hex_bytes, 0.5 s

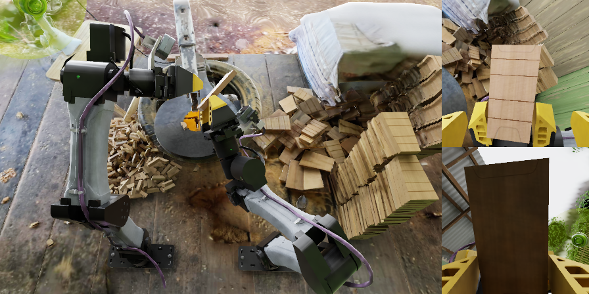R -14 491 404, -35 -63 69, -32 78 54, 53. L -55 453 414, 93 30 20, 36 -76 -54, 81. Camera 928, 2 87 50, 100 -2 0

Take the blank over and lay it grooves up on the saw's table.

7FF8017FB80E7ED8068088017FE8017FC7FD7FE1DA
